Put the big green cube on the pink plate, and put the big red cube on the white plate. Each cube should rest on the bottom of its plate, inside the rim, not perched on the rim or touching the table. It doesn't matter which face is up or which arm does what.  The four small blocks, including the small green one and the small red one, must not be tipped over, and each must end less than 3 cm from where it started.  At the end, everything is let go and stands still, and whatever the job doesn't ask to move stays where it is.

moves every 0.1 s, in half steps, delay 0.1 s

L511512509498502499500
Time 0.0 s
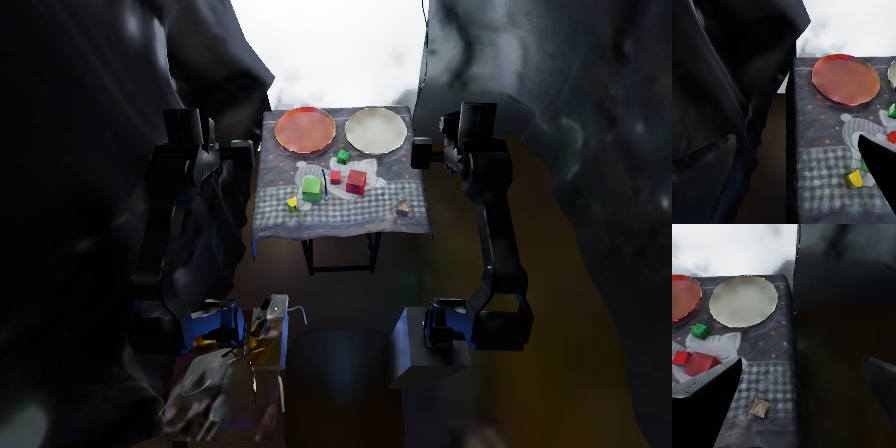C561 R558664387502566575600499498087 L429663387497564576600500503086

L543546530494506498500
L585588548490510497500
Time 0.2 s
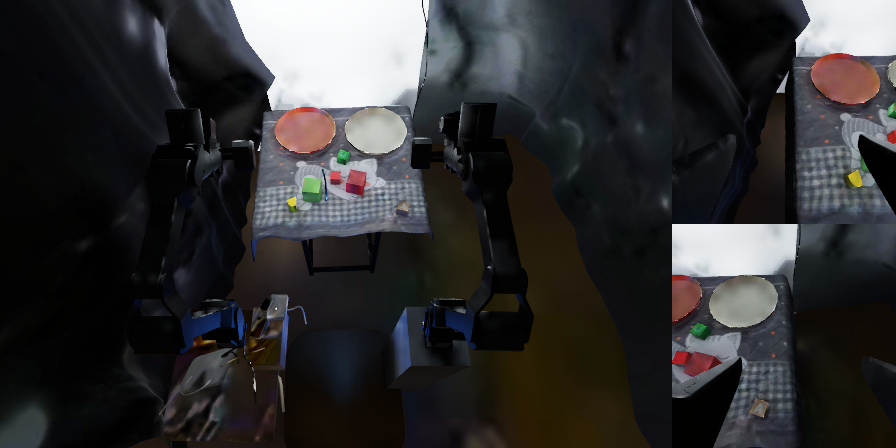C561 R558664387502566575600499498087 L431665388498565576600500502086

L625628552484514497500
L649650536483516499500
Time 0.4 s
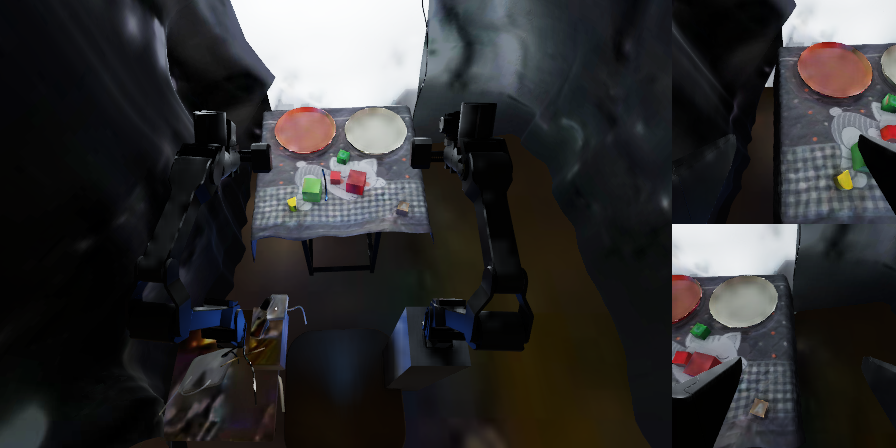C561 R558664387502566575600499498087 L441675393502569573600499498086

L657658509483518502500
L645646483487516503500
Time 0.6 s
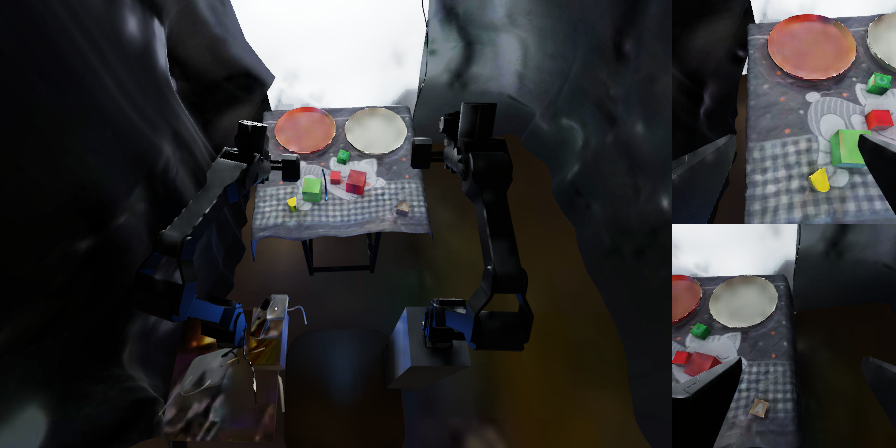C561 R558664387502566575600499498087 L456691395506573568600500492086

L612616470492514504500
L567572475496508502500
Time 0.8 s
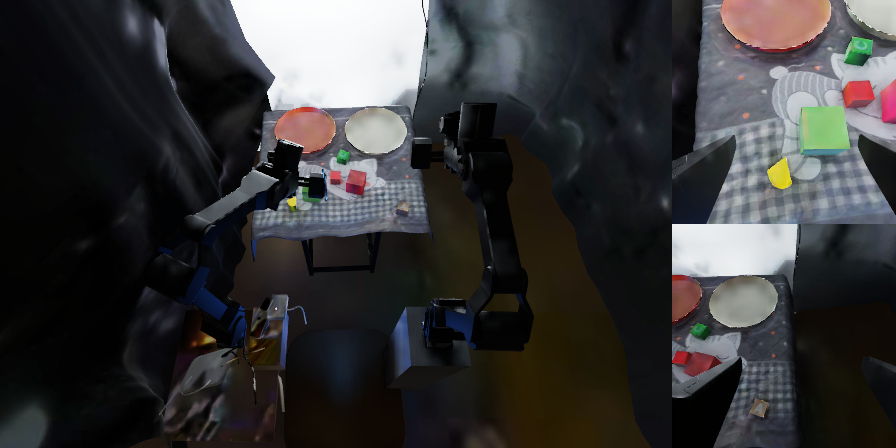C561 R558664387502566575600499498087 L470705393508576565599501486086

L527528489
L504506498
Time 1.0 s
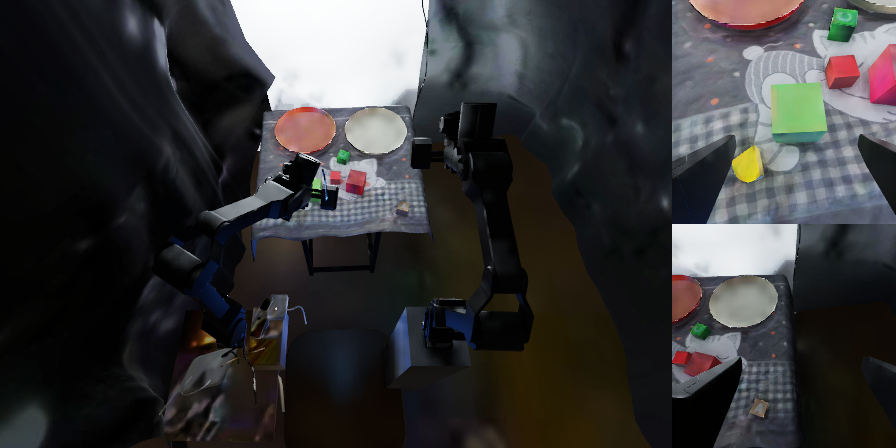C561 R558664387502566575600499498087 L475711390509577564599501484086

hold
hold
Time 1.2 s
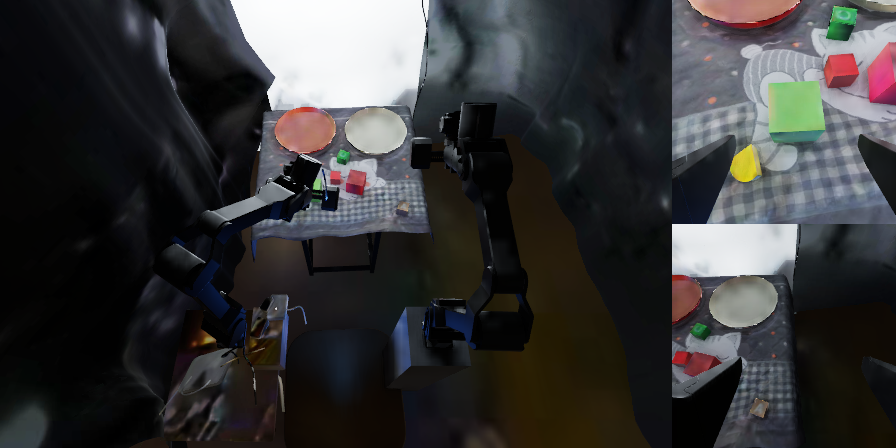C561 R558664387502566575600499498087 L475712390509577564599501484086

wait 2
L503512513500498500500
L510546539500494500500
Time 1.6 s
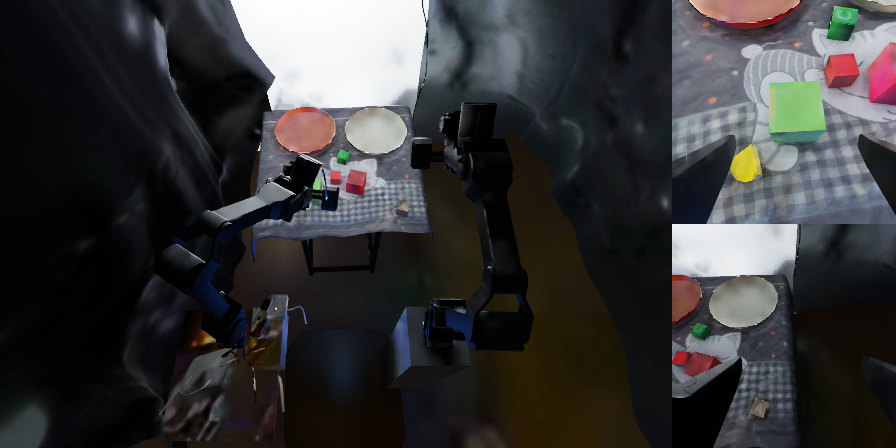C561 R558664387502566575600499498087 L475712391509577564599501484086

L515574558500490500500
L511570547500490500500
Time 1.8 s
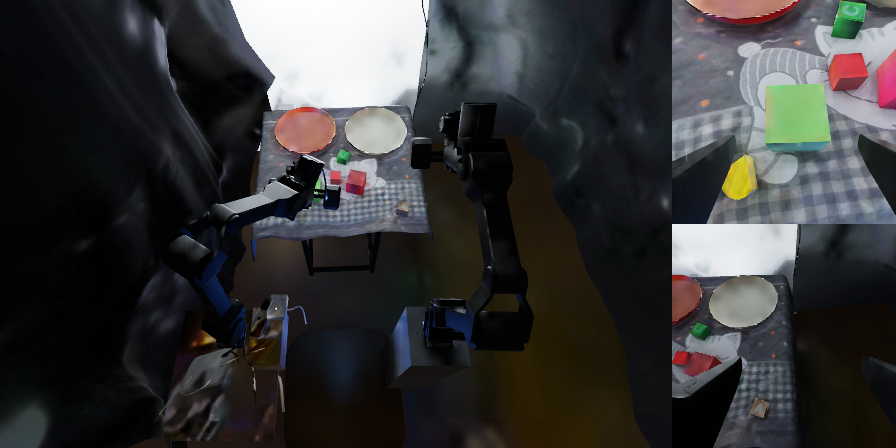C561 R558664387502566575600499498087 L476718395507577564599502487086

L505534522
L501506506
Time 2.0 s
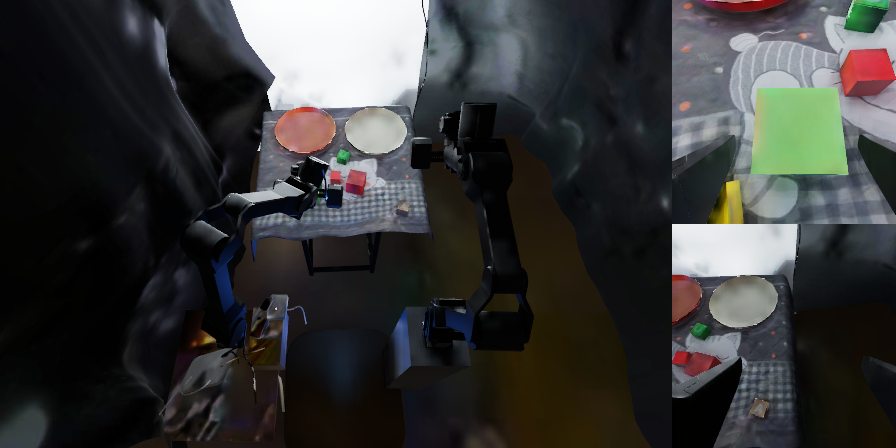C561 R558664387502566575600499498087 L477724398505577564599502490086

hold
hold
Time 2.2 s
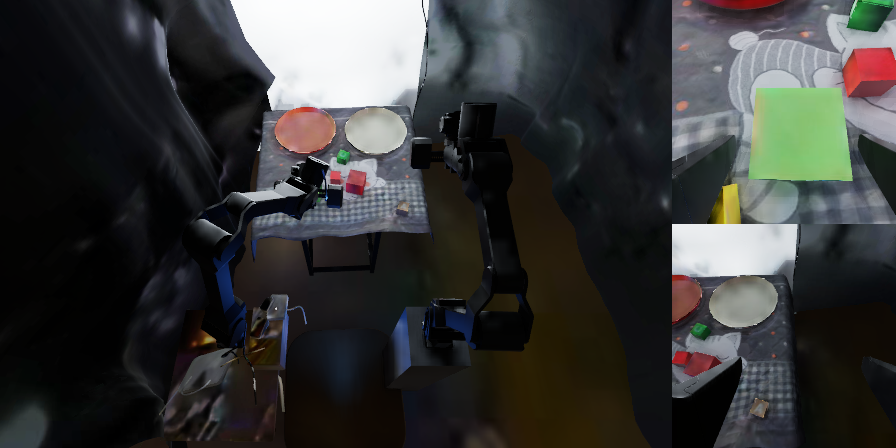C561 R558664387502566575600499498087 L477724399505577564599502490086

hold
L502498501500500500460
L502500501500500500460
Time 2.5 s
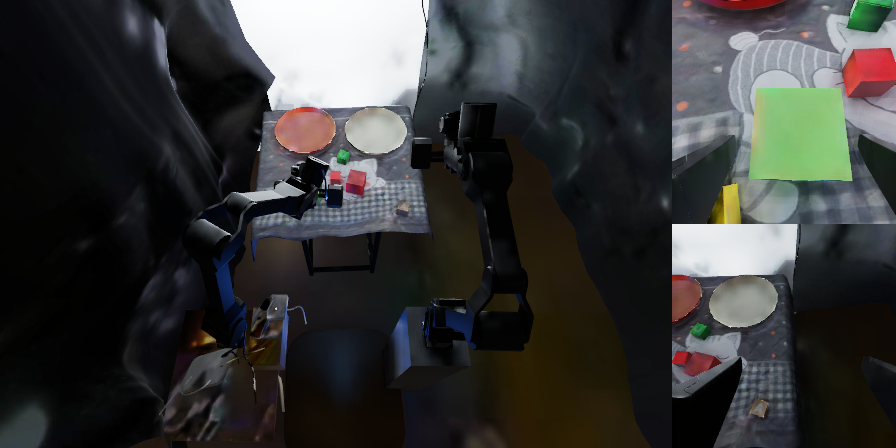C561 R558664387502566575600499498087 L477724399505577564599502490079

L500500500500500500460
L500500500500500500460
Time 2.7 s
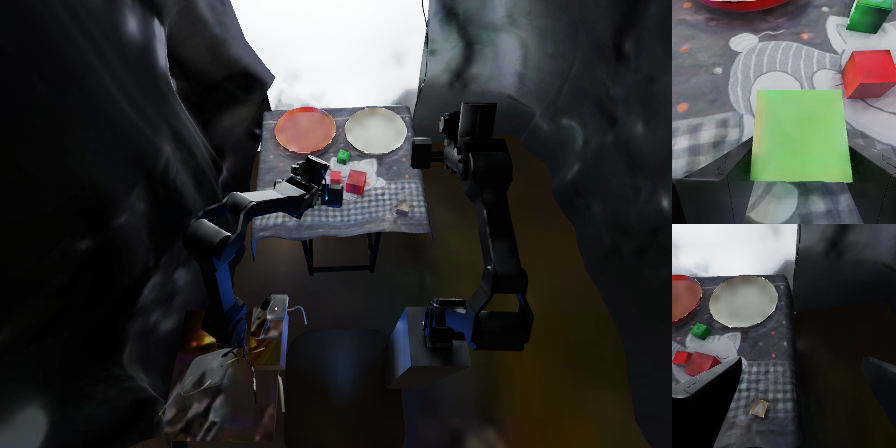C561 R558664387502566575600499498087 L477724399505577564599502490048

L500500500500500500460
L500500500500500500460
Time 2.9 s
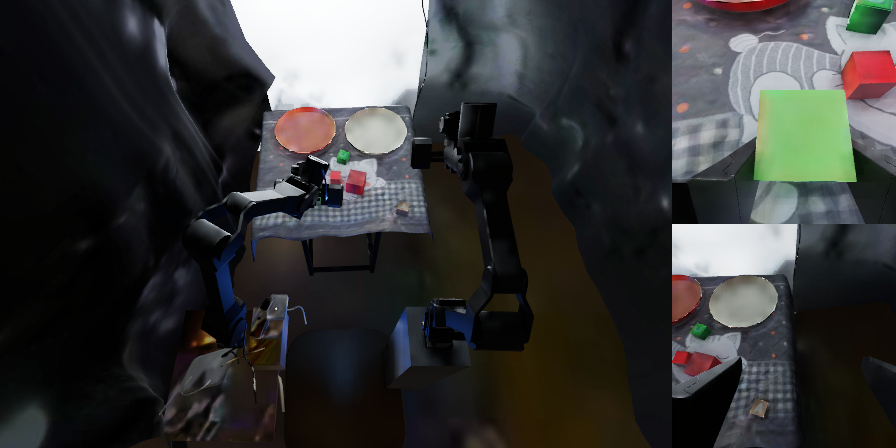C561 R558664387502566575600499498087 L477724399505577564599502490045

L502456501500502500460
L502416501500506500490
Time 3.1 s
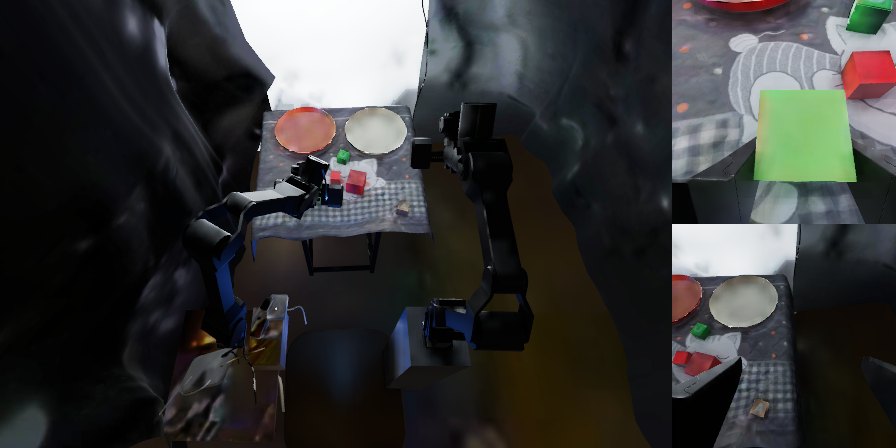C561 R558664387502566575600499498087 L477723399505577564599502490045

L499396533501510498490
L493404559500512500490
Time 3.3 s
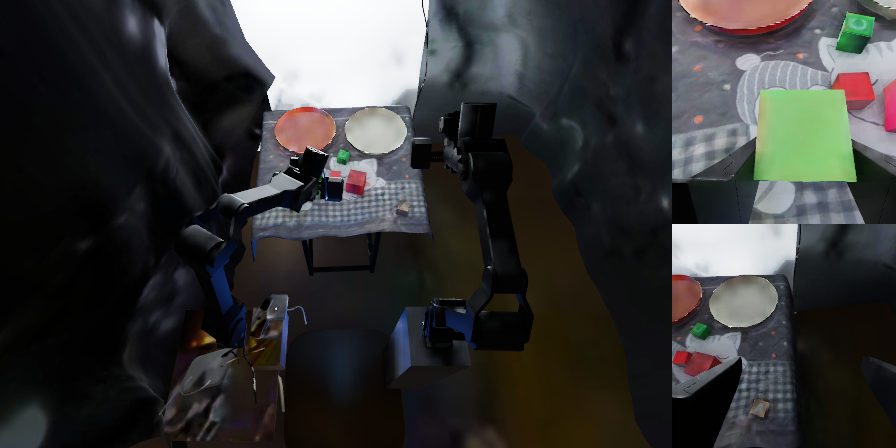C561 R558664387502566575600499498087 L478714400507577564599502488045

L488410578500508500490
L489418584
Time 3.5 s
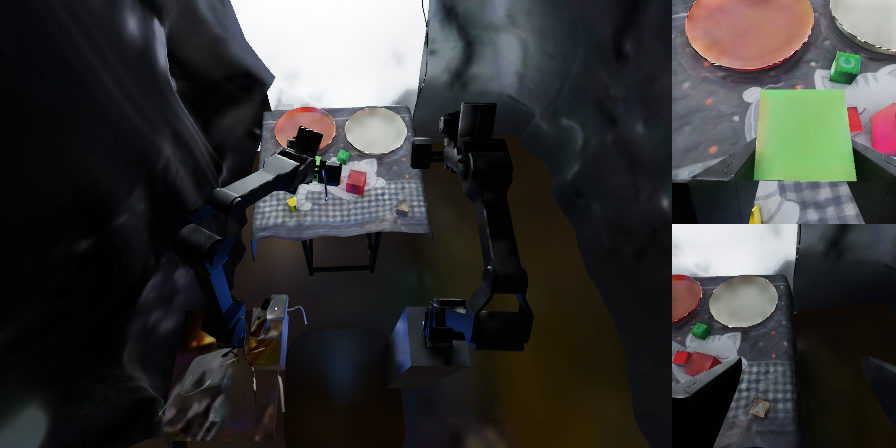C561 R558664387502566575600499498087 L477704407509577563599501484045

L492452551
L499484517
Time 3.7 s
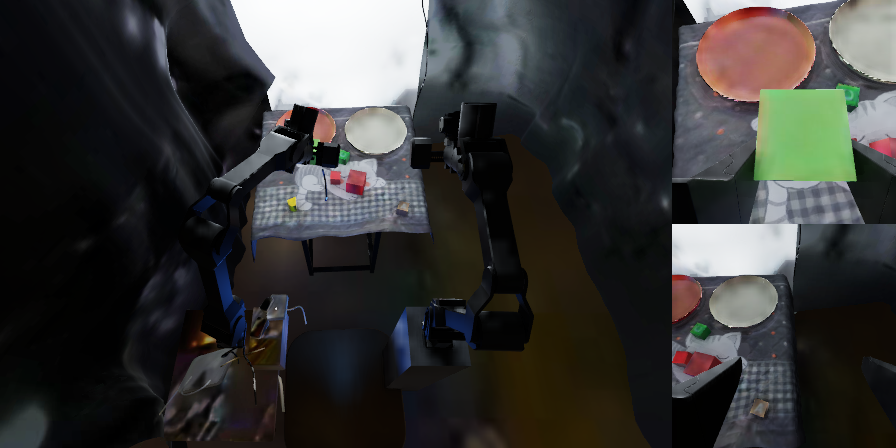C561 R558664387502566575600499498087 L476697415510577563599501484045

L501504498
hold
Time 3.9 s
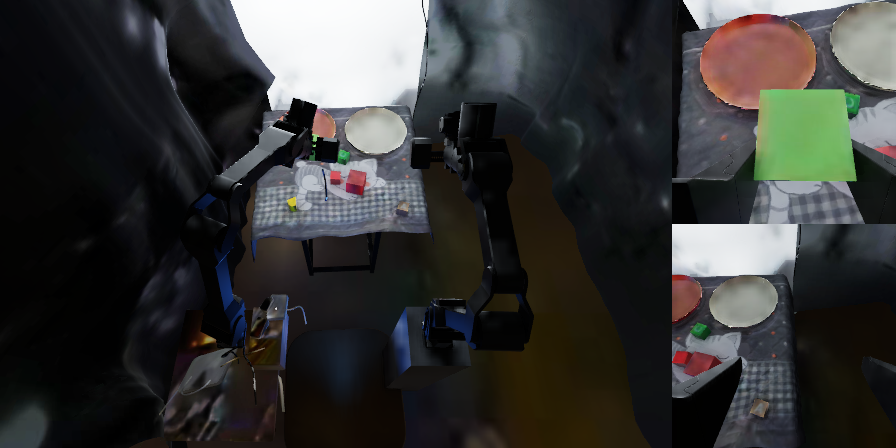C561 R558664387502566575600499498087 L476697416510577563599501483045

hold
hold
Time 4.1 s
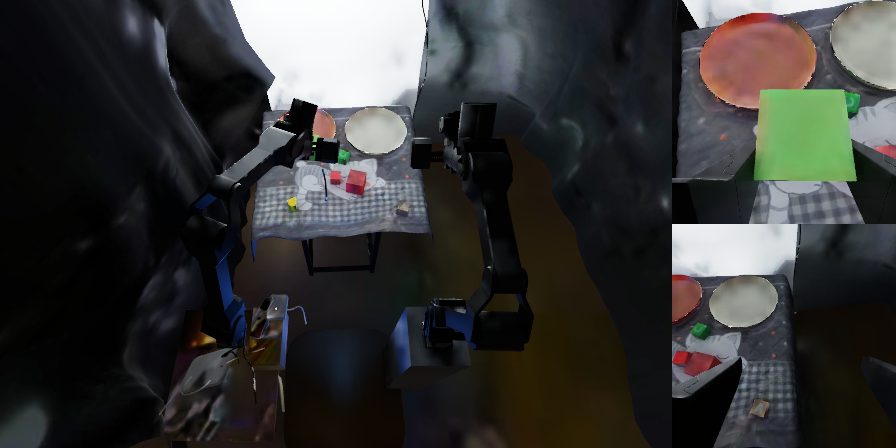C561 R558664387502566575600499498087 L476697416510577563599501483045

hold
L499502507
L503506525
L502510551
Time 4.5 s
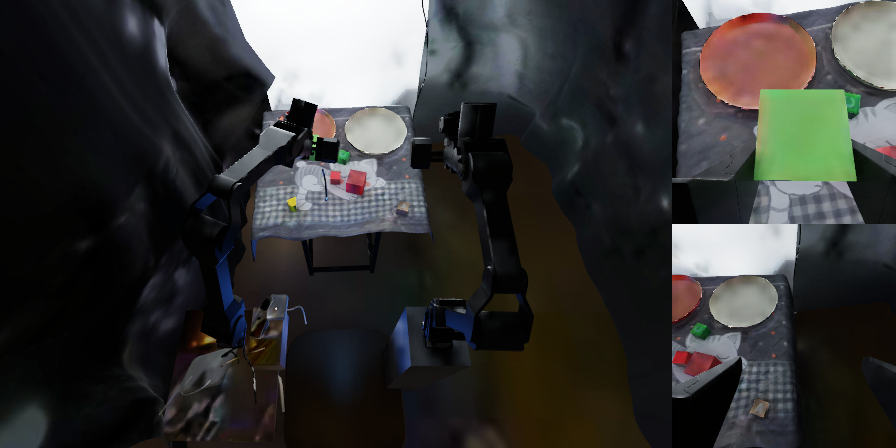C561 R558664387502566575600499498087 L476697417510577563599501483045

L503518572
L499526590
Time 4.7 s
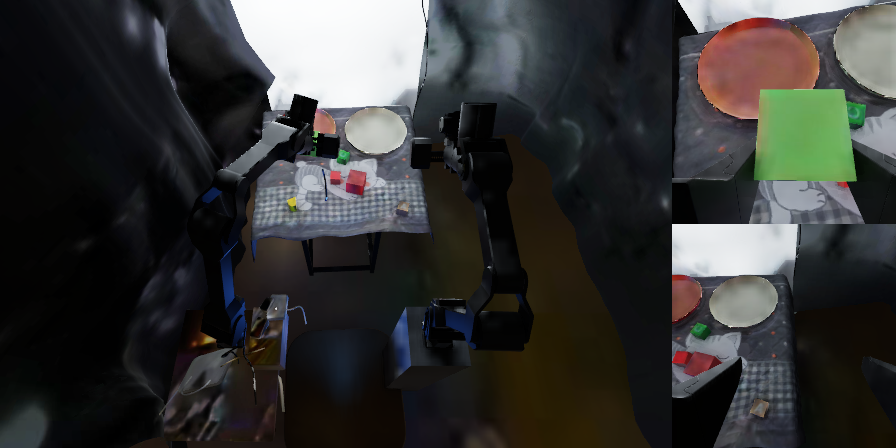C561 R558664387502566575600499498087 L476699423510577563599501484045

L496538597
L489546599
